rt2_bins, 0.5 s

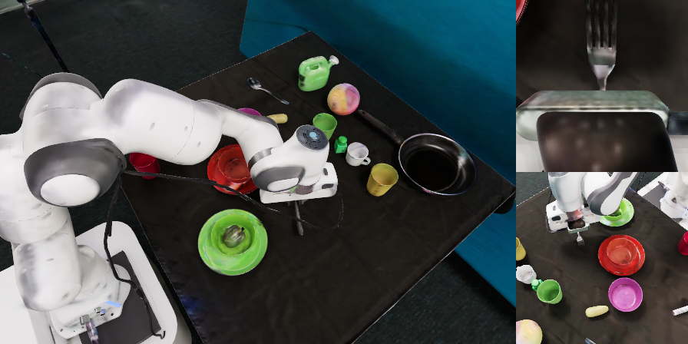R 558 -151 51, -2 0 -100, 89 -46 -2, 16. Camera 230 -435 860, 31 44 -84, 82 -57 0

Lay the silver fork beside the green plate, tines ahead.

0 92 106 130 131 131 85 255
